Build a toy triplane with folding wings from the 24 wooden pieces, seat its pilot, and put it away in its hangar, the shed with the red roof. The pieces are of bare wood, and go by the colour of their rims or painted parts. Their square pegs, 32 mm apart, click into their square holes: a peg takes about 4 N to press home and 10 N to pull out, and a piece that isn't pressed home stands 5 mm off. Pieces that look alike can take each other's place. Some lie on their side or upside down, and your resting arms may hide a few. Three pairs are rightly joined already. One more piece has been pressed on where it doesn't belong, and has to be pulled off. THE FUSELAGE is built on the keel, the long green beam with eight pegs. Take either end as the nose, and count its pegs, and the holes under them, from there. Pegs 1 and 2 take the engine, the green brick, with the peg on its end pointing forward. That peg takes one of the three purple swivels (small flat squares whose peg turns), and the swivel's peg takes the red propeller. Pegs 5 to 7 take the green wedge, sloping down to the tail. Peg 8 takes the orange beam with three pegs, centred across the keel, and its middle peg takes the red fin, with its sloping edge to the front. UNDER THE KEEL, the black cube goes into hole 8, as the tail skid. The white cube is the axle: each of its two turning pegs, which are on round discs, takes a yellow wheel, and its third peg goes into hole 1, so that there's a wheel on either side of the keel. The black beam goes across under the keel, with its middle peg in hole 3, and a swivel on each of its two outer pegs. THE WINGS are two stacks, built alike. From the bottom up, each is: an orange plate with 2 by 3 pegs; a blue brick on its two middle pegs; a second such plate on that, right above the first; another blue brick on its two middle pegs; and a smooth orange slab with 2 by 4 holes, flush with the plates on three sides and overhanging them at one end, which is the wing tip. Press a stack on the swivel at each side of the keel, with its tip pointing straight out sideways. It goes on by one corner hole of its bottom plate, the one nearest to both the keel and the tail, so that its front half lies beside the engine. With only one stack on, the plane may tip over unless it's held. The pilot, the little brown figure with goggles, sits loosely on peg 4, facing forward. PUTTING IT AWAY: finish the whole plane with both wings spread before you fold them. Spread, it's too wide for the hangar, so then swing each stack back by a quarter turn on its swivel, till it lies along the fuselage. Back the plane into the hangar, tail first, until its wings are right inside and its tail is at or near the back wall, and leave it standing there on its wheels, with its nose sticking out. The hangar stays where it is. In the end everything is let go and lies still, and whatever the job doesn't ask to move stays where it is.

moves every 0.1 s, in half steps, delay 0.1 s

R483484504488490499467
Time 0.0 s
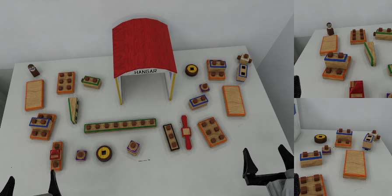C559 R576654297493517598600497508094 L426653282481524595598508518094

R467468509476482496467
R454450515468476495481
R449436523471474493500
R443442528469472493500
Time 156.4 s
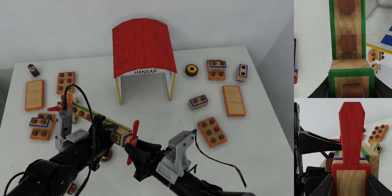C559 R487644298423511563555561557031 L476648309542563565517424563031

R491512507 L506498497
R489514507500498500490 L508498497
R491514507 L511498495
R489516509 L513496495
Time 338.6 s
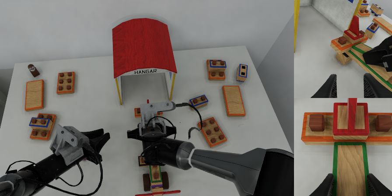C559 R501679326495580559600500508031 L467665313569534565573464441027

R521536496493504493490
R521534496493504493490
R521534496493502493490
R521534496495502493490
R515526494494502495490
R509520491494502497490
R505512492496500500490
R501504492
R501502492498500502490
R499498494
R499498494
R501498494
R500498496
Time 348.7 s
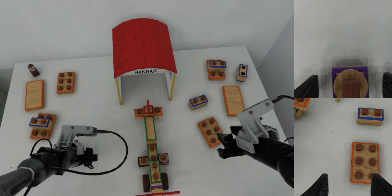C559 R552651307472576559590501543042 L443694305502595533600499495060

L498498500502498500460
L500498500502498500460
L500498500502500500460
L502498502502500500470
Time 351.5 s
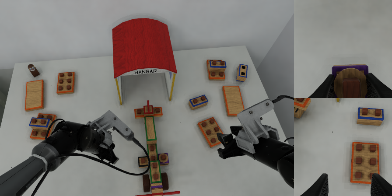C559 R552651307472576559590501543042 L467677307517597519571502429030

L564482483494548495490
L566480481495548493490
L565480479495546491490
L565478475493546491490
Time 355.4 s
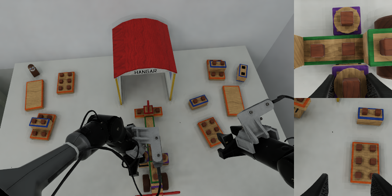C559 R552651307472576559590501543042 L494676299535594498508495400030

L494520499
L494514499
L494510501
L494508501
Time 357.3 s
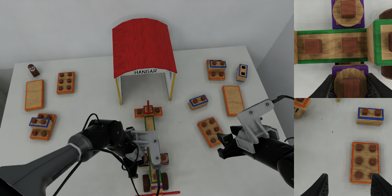C559 R552651307472576559590501543042 L493681299534594498509495400030

L502508498
L502506498
L502506498
L502504498
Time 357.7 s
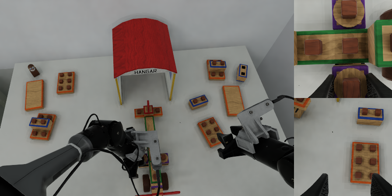C559 R552651307472576559590501543042 L493681299535594499509495401030

L500504498
L500504498
L500504498
L500504498
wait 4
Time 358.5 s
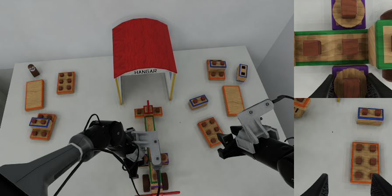C559 R552651307472576559590501543042 L493682299535594498509495401030

hold
L500502500
L500504498
L498510496498502500490
L496514496
L496512496
L497514494
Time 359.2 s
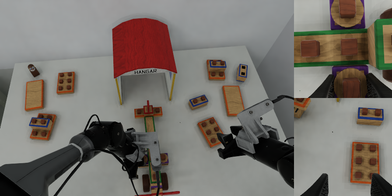C559 R552651307472576559590501543042 L493683299535594498508495400030

L495518493496500500490
L495518491
L493518491494500499490
L493518489494500501490
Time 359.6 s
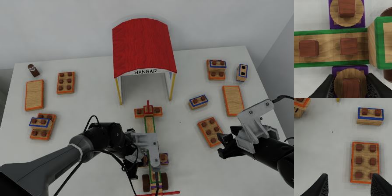C559 R552651307472576559590501543042 L493684299536593499507496400030

L493518489494500501490
L491516487492500503490
L491518487492502503490
L489518487494502503490
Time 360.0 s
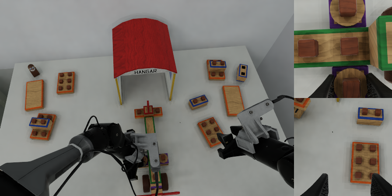C559 R552651307472576559590501543042 L493684298536593498507495400030

L489518487494502503490
L487520487493502505490
L488522485491502505490
L488524483491502505490
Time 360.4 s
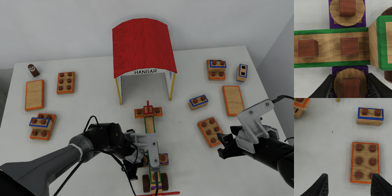C559 R552651307472576559590501543042 L493684298537593498507495400030

L486524482491502507490
L486526482491502507490
L484528480489502507490
L484528480489504507490
L482530478489504509490
L500500500500500500490
hold
L498504498
L498504496
L496504496498502502530
L496504496498502502530
L496504496498500502524
L498500498500500500505
hold
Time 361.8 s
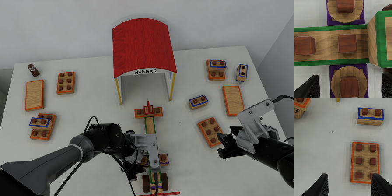C559 R552651307472576559590501543042 L493685298536593497507494400059

hold
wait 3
L493466507
L485434512504498496500
L475416530508488497500
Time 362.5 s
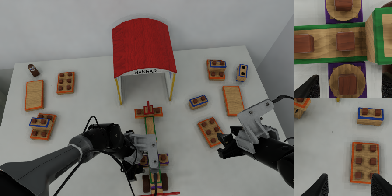C559 R552651307472576559590501543042 L492684298536593497507495400059

L469414543512480497500
L465422563514470497500
L462430576517462496500
L461436582519458496500
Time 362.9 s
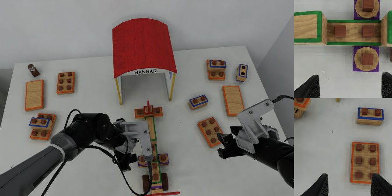C559 R552651307472576559590501543042 L487672304537593507516500401059

L461442582519458496500
L471452569517466496500
L470452573517466496500
L466450579519464496500
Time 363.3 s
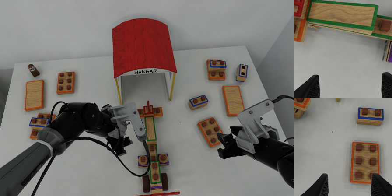C559 R552651307472576559590501543042 L481665314534592519535506407059

L468454571519468496500
L464454573519464496500
L460454578519462494500
L464456571519466494500
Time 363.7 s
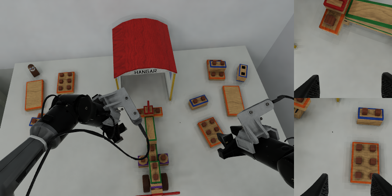C559 R552651307472576559590501543042 L475661323531591529550510414059

L460458574519464494500
L453460580519462496500
L460464572517466496500
L454464574519464496500
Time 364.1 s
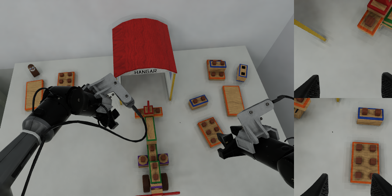C559 R552651307472576559590501543042 L469657331526589538565513425059

L448464577519462494500
L454466570519468494500
L448468573519466494500
L442470576519462496500
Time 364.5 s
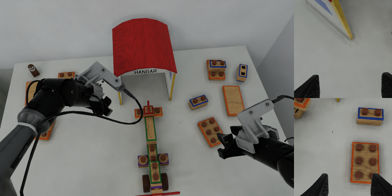C559 R552651307472576559590501543042 L462655339520588544577514438059

L451470569519466496500
L444472571521466496500
L438472574521464496500
L445472569521468496500
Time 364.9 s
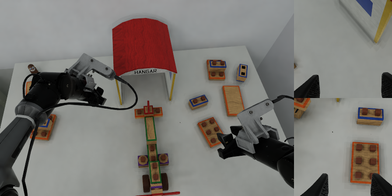C559 R552651307472576559590501543042 L454655346512587548587514453059

L439474568521466496500
L432476571521464496500
L439476566521468496500
L435478566523468496500
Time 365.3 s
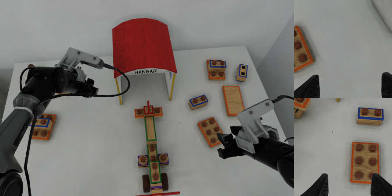C559 R552651307472576559590501543042 L444657353504586551595512471059

L431482567523468496500
L433478565522470498500
L429482565522468498500
L425484566522468498500
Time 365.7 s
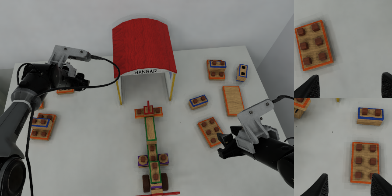C559 R552651307472576559590501543042 L435661359497585552599510488059

L427482565522470498500
L423484564524470501500
L421484564524470501500
L421484564524470501500
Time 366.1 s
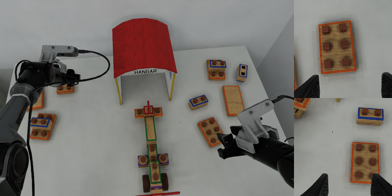C559 R552651307472576559590501543042 L424667365490585551599508507059

L419486564526472501500
L419486562526472501500
L417484564526472501500
L417484564528474501500
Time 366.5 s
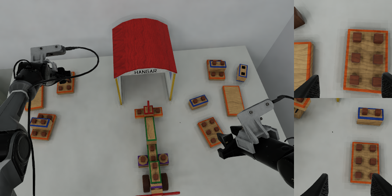C559 R552651307472576559590501543042 L412675371482584551597506524059

L417482564528476503500
L421478560530478505500
L440464552528486505500
L451458549527490507500
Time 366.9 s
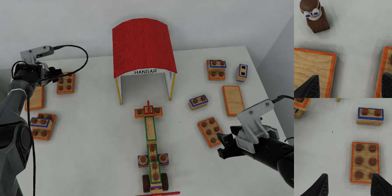C559 R552651307472576559590501543042 L401683376476583550592503539059

L457452548525492507500
L457450548525492507500
L459450544525494509500
L464446540525496509500
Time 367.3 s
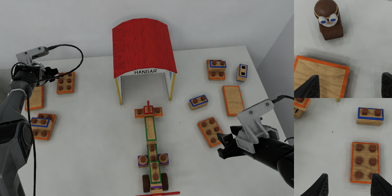C559 R552651307472576559590501543042 L396687379473582550589501546059

L470440539525498509500
L472436539525498509500
L474434539523498508500
L472434539523500508500
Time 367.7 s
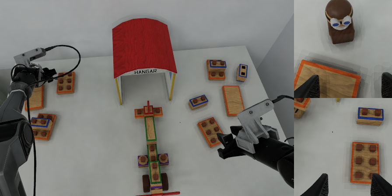C559 R552651307472576559590501543042 L393690380472582550587500549059

L472434539523500510500
L476434534521500510500
L483430532521502510500
L485430529521502510500
